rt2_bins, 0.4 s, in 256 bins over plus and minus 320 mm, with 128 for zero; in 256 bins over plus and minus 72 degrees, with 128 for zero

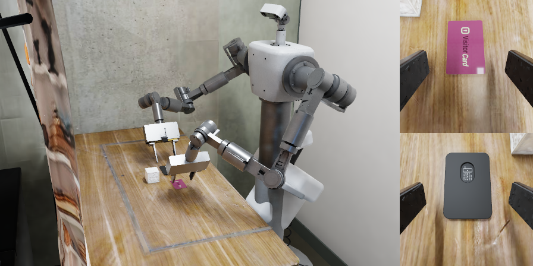R 496 -146 50, 0 57 -82, 100 0 0, 84. L 491 83 52, 0 -62 -79, -100 1 0, 74. Camera 998 1672 867, -33 -88 -34, -94 35 0

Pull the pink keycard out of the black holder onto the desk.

0 128 126 132 128 128 128 28 128 130 132 128 128 128 55
